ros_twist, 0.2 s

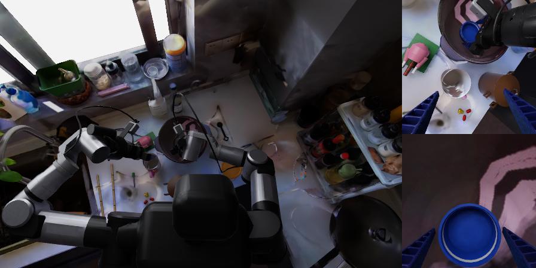R 424 63 28, 37 23 -90, 50 -87 -1, 102. L 315 215 242, 19 -46 -86, -41 -84 36, 100. Camera 31 -7 1263, 34 -1 -94, 0 -100 2

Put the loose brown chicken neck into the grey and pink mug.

right_twist: {linear: {x: -0.002, y: -0.002, z: 0.037}, angular: {x: 0.00, y: 0.00, z: 0.00}}
right_gripper: {position: 0.103}
left_twist: {linear: {x: 0.016, y: 0.033, z: -0.035}, angular: {x: 0.07, y: -0.06, z: -0.17}}
left_gripper: {position: 0.094}
